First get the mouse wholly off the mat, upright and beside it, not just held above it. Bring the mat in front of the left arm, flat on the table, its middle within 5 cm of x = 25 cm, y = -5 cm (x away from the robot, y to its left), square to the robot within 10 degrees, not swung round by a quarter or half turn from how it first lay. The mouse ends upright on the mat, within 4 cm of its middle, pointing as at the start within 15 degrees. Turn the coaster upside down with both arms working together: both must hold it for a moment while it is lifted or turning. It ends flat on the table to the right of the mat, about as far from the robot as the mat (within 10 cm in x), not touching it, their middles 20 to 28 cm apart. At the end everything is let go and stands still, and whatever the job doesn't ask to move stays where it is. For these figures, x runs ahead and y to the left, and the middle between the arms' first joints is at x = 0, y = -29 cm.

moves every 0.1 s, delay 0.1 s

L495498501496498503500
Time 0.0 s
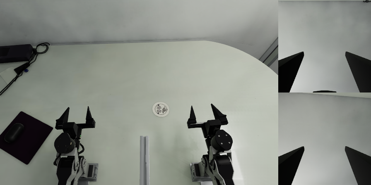C558 R571675344495504600400506495088 L429672342493498600400494493088

L490498503492497506500
L478492506484494511500
L467492509477490515500
L455490513472488516500
L451493516468489515500
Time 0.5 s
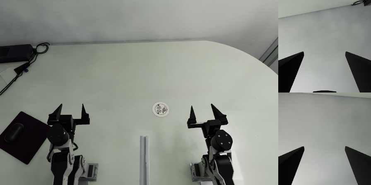C558 R571675344495504600400506495088 L421668345485515598405472489088

L443499518466490512500
L438504520465492510500
L431511518465494506500
L427517517466495503500
L424524512468496499500
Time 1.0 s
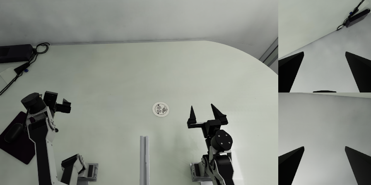C558 R571675344495504600400506495088 L398665353468553578415447502088

L424530507469498496500
L425536500473498493500
L428540495476499491500
L433544488479499489500
L438545484482499488500
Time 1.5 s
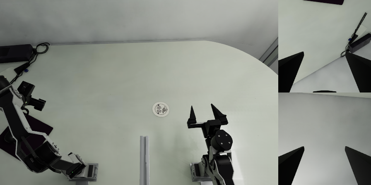C558 R571675344495504600400506495088 L364677354472583548415456528088

L443547479484500487500
L446549475486500486500
L451551470488500486500
L454553467490500486500
L461553464492500485500
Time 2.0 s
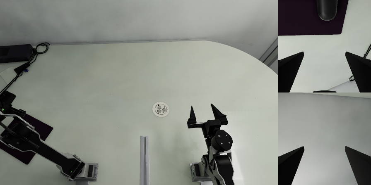C558 R571675344495504600400506495088 L340696343489595530411477540088

L465551464493500485500
L475541470495499488500
L483532479497499491500
L493519488498499494500
L498509496500499497500
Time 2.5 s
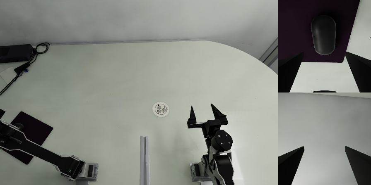C558 R571675344495504600400506495088 L328711331504597523409494541088

L501503499
L502501500
L502501501
L502501501
L502501500
hold
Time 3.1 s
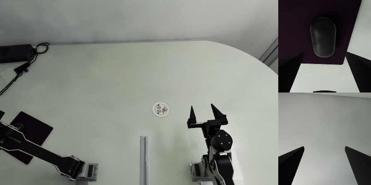C558 R571675344495504600400506495088 L329711331504597524409494541088

L501507500
L501515500
L501524500
L501532500
L502528499499500499460
L502520499499500498460
L501510499499500499470
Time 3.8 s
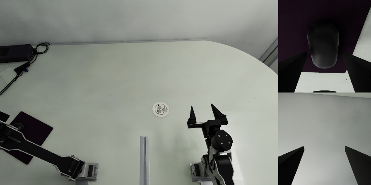C558 R571675344495504600400506495088 L329722331505597523409495541058

L500504500500500500487
L500504499500500500487
L500504500500500500487
L500504500
L500504500
L499503500
L500503500
L501496502
L503490505
L513484518
L523479532
L535481549
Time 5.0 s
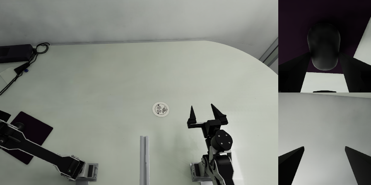C558 R571675344495504600400506495088 L331721334505597523408496539058

L541486558500503502490
L545490561500504501490
L545492562501504501490
L544492561501504502490
L544493560500504502490
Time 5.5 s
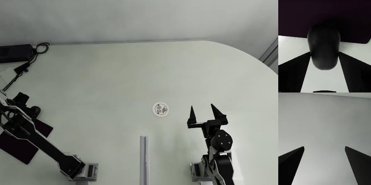C558 R571675344495504600400506495088 L349718359507597523408497539058

L538499550500503502490
L531506542500503502490
L519513524
L509516512
L502510503
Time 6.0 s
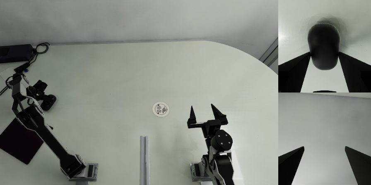C558 R571675344495504600400506495088 L363722379506597524409495542058

L500505500
L499502498499499500528
L499502498499499500528
L500501498499500500520
hold
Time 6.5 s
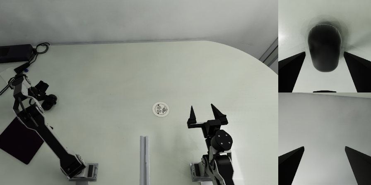C558 R571675344495504600400506495088 L363724379506597524409496542084

L499497500
L499497500
L499497500
L499497500
L499498500
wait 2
R493505504496495496487 L501491500
R487509508491491492487 L501481499
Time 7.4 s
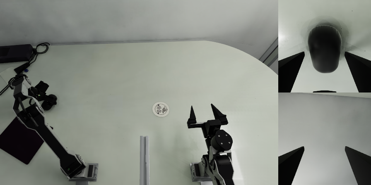C558 R569675344492505600401508491082 L363724378506597523409496542085

R477524517482482486480 L511470500
R467535525475474482486 L521464501
R465555531471468484480 L543473500499501500493
R457569535468459485486 L562485498497503499493
R456588534468453491483 L574495498497505499492
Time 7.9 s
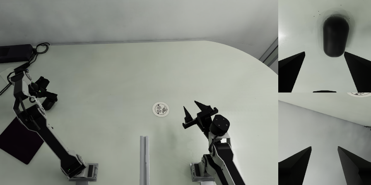C558 R557685351464531588413523457050 L375713377506598521408497540079

R454605533467447496490 L578498498498505500500
R459615527470449502495 L579498498498505500495
R463623522473451506500 L579497498498505499500
R470616516477460508500 L578497498498506499494
R477607510480468509500 L578499497498506500500
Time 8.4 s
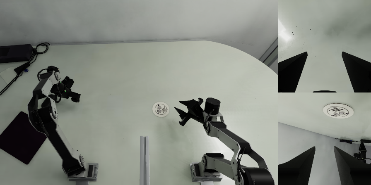C558 R547703358439550562436516425040 L410714375509598515409502542071

R483591504484475508500 L578499497498506500494
R488573500487482507500 L579500496498506499500
R493553497490489506500 L579500496498506499495
R498533497493496503500 L579501495497507499500
R501514499496500501500 L579502495497507499494
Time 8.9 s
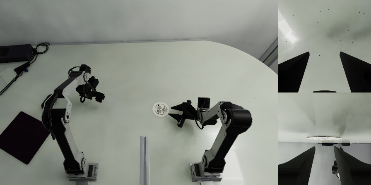C558 R542724359425552540453501412040 L440714374511599511410505543063

R501503501 L579503495497506499500
R501500502 L580504493496506499494
R501499502 L580504492496506499500
R501499502 L580505492496506499495
L579505491496506499500
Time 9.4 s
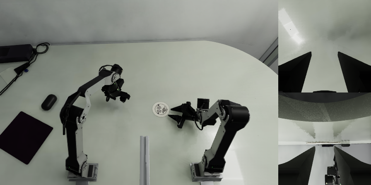C558 R542726359425552540453499412040 L478714373512599506411508546054

L579506491495506499494
L579507490495506499500
L577509491496505499495
L575511490496505499500
L560518491496504499500
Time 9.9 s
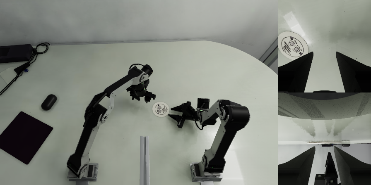C558 R542726359424552540453499412040 L512714372514599500414512549046

L546525492496504499500
L525526493497502500500
L509525495
L502513497
L501505498
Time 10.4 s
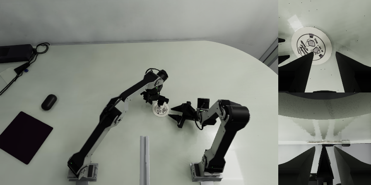C558 R542726359424552540453499412040 L523723369514599497415514551046

hold
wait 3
R500501500 L501502499
R500503500 L501503499
R500504500 L500503499
R500504500 L500503500
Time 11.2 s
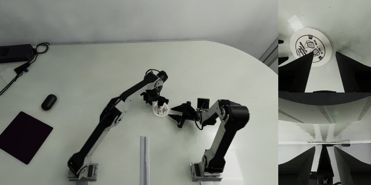C558 R542726359424552540453500412040 L524724369515599497415514551046

R500504500 L500503500
R500503500 L501503500
R500504499 L501503499
R500504500 L500504499
R500504499 L500504499
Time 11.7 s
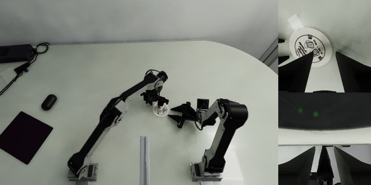C558 R542728359424552540453500412040 L524725369515599497415514551046

R500504499 L500503500
R500504500 L500504500
R500505499 L500505499
R500504499 L501505499
R500500500500500500500 L500500500
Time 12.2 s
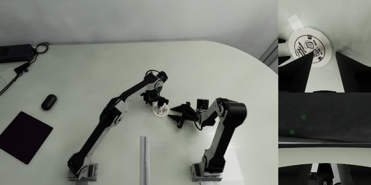C558 R542728360424551540454501411040 L524724370515599498415515551046

hold
hold
L500502499
L500502499
R500503500 L502502498
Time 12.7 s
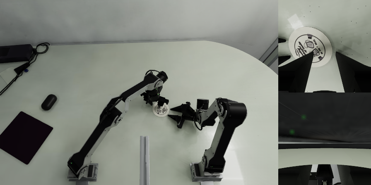C558 R542728360424551540454501411040 L524724370516599498415515551046

R500504500 L503502497
R500504499 L506502496
R500504499 L507501495
R501504499 L510501493
R501504499 L511500492
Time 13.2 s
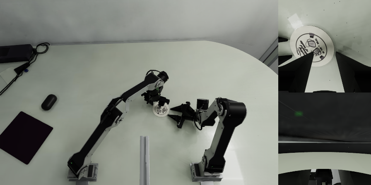C558 R542728360423550541454502411040 L526724369516599498415515550046

R501504499 L508496494498501498500
R501504499 L505491495497501495500
R501504499 L506484495494501490500
R501504499 L507477495492501485500
R500504499 L509469495490501480500
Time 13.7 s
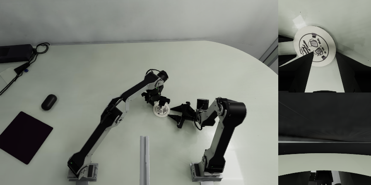C558 R542728360423550541454501411040 L526722368524597490416526548046

R500503499 L511465494490501476500
R501504499 L514463493489501473500
R501504499 L516464490487501472500
R500503499 L519467488487501471500
R499504499 L520473487487502471500
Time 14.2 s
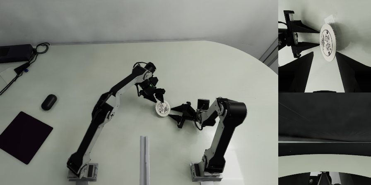C558 R543728360424550541453501412040 L530705368563574474437567538047

R498504498 L515485487488503477500
R498503498 L510496488490502483500
R498504498 L505504492494501492500
R498504498 L500509494
R498503498 L501503498
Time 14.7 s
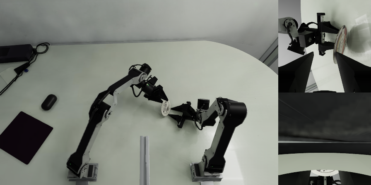C558 R543728361424550542453502412040 L534701364578551463458586529046

R499503497
R499504497 L501498500
R499503498 L501498500
R499503498
R499503498
R500503498
R500503498
R500503498
R500503498
R500503498
R500503498
R500503498 L500505500503500507477
R500503498 L501509499507500513477
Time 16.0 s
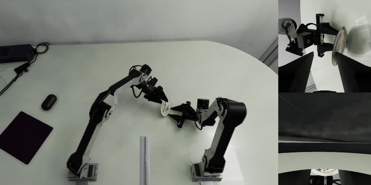C558 R542728361424550542453502412040 L534702364577554465455584531036

R500503498 L502512498511500522476
R500503498 L503515496514501528486
R500503498 L505510495512502523493
R500503498 L506508494509502518500
R500503498 L503509495504501510488
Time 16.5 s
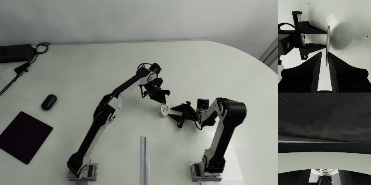C558 R542728361424550542453502412040 L535707365550584480428553545012

R500503498 L502506496500501503488
R500503498 L500505498
R500503498 L499505498
R500503498 L499505498
R500503498 L499504498
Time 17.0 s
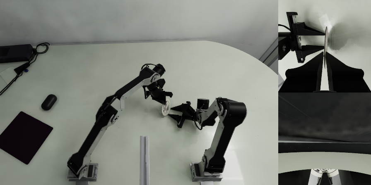C558 R542728361424550542453502412040 L535708364548586481427551546004

R500503498 L500503499
R500503498 L500503499
R500503498 L500503499
R500503498 L500502499
R500503498 L500502499
R500503498 L500502499
R500503498 L500502499
R504499500493504501500 L496496498504501501498
R509494502487508502500 L492490498509502502498
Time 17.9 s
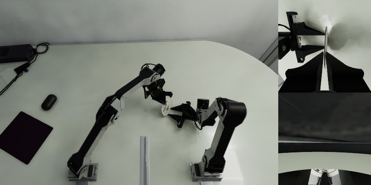C558 R542728361424550541453501412040 L535708365548586481427551546004

R517483507477516504500 L482482495520504503498
R524473511469522505500 L475473495529505503498
R511462513468525505500 L466472494534504504498
R494452514470526506500 L464472493535505503498
R467446509472523506500 L464472492536505502498
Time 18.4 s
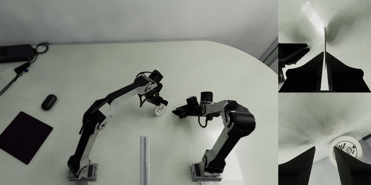C558 R548722359433567533428454448040 L525706362540591512428523566003

R449445503472521506500 L465473491536506501498
R437444499473518507495 L465474490535506501498
R434444497472518508495 L464476490535505501498
R434446496471518508500 L464477491535505501498
R434448495471518508500 L463479490535505501498
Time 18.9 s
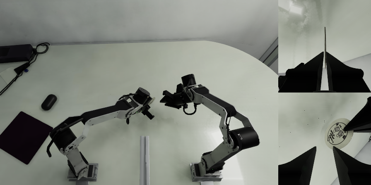C558 R522696357439577516428437528036 L507700359538569561438470572003

R440463497477514506500 L464480491533504501498
R446479498482510505500 L465482491532504501498
R457502499490505503500 L473485494524503500498
R466517501497500502500 L479490495516501500498
R477519500 L488492499509499499498
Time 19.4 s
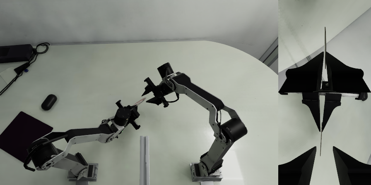C558 R499688357436576507440444557036 L494696354543539582446438557003

R485515499 L494492502504498498498
R492507499499499501464 L497492503502498498498
R496501499500500501464 L497491504502498498498
R498498500500500501479 L498491503502498498498
R497496500 L500492502
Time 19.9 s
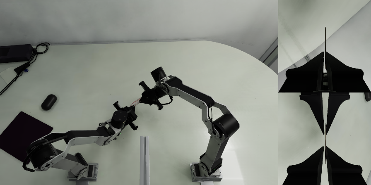C558 R496694356437577505439446558004 L493696354541536584445437554003

R498495500 L499493502
R498495500 L499494501
R499496501 L499496501
R499498501 L500497501
hold
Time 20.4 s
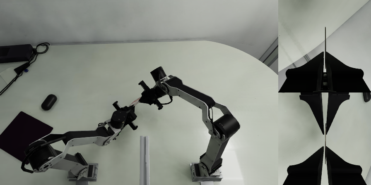C558 R496693356436577506439445557003 L492695354541535584444437554003

hold
L500499501500500500529
L500499501500500500529
L500500500500500500520
L500502500
L499503500
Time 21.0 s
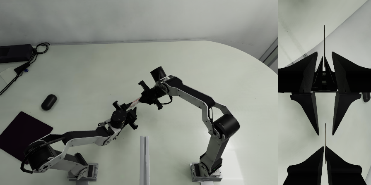C558 R496693356436577506439445557003 L492694355541534584444437553030

L499503500
L500502500
L496498492
L491494485
L475491479497499501507
L461490476494497501507
R501505496503502501498 L443491487490494499510
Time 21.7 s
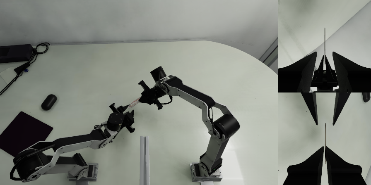C558 R496693356436577506439445557003 L487693349540540583445438556035

R503510492506503502498 L431493498487491498507
R507523479511506502498 L417495509486486500509
R509530471516509502498 L412497513485484501506
R510535461518509503498 L408500513484483501509
R510537457519509503498 L400505509481482502506
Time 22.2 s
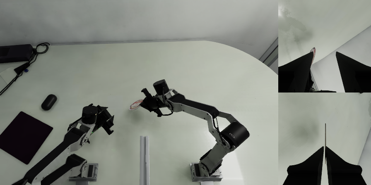C558 R497702353434567534451428549003 L457695347532561572443452567050

R509537460516507502498 L392510502477481503509
R507537463512505501498 L386513496474480503506
R505530474506503500498 L380516491472479502509
R504529481501500498498 L377517487470478501506
R503519491 L377519482470478500507
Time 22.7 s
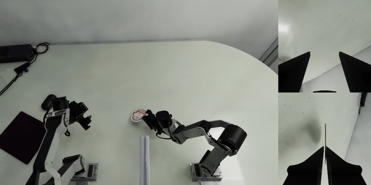C558 R499713343436555554460416537003 L428698347518579559437463569062

R502514495 L381520480471479499505
R503508496499500499518 L391521476474481499506
R503505497499500499518 L405521474478483499500
R504503497499500499533 L420520474482486499506
R504503497499500499522 L428518475484489499500
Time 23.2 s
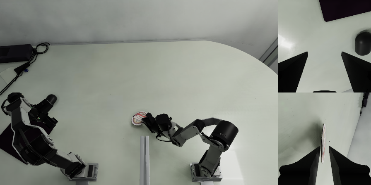C558 R500717341436555553459417537029 L379704339503596527422485561073

R504503496499500499531 L430517475484491500505
R505502496499500499522 L431517475484491500500
R506502495500500499520 L432518476485491499506
R507502494500500500510 L432518476485492499500
R512498489499500499505 L432519475485492500505
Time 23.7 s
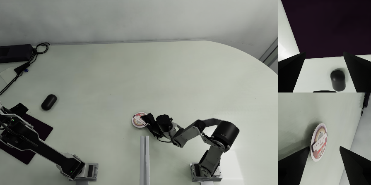C558 R501717340436556553458417537069 L347709329498600503415497553081

R516493485498500498500 L433520476486492500500
R519476483496500496500 L439524478489494499500
R520461483495500494500 L443528480491495499500
R512453490499500498500 L456532482494497498500
R505454496501500501500 L466535485497498498500
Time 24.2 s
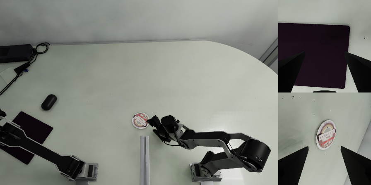C558 R510713332443567547450426545070 L320714322496599488411502546084

R501470499 L481529489498499498500
R500485501 L490522492
R501497500 L497512495
L499504496
L500501497
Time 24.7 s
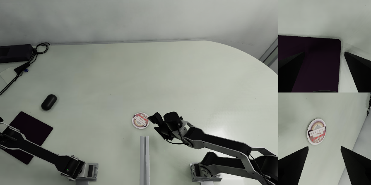C558 R511703331441566548451425544070 L313724319498599486411504545084

L500500497
L501499497
L501500497
L501500498
hold
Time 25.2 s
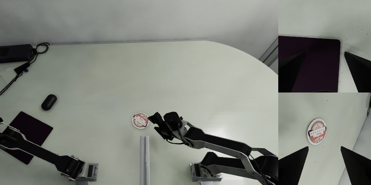C558 R511703331442566548451425544070 L313724319498599486411504545084

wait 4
L501502499
L501503499
L501503499
L501503499
L503503498501499501500
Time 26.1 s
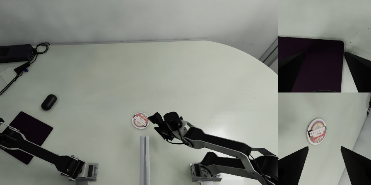C558 R511703331442566548451425544070 L314725318499599485411506545084

L516501495502496500500
L527501492502492499500
L538499491503490498500
L542498493504490497500
L533496495503493497500
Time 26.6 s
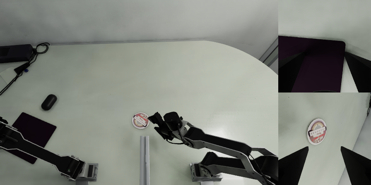C558 R511703331442566548451425544070 L322726316498599488406503535084

L532497497502493498500
L535499500503491499500
L529500501503495499500
L531498502503495499500
L536499504504493499500
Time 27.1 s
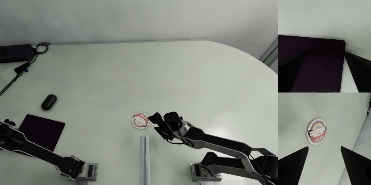C558 R511703331442566548451425544070 L337726313501600492402503521085

L531499504503496498500
L531500506503496499500
L535500508504494500500
L531500507503496498500
L532501508503497498500
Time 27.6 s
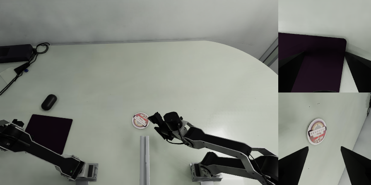C558 R511703331442566548451425544070 L349725315502600496401503512085

L536503509504495499500
L532502508503498499500
L534500509503499498500
L537501511503497498500
L532500509503498498500
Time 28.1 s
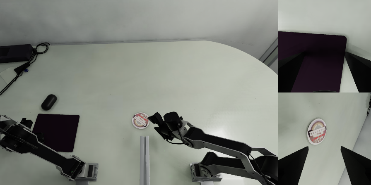C558 R511703331442566548451425544070 L363725318502600501400502504085

L529501509502499498500
L526503509
L525504509501500499500
L523503508
L520500506
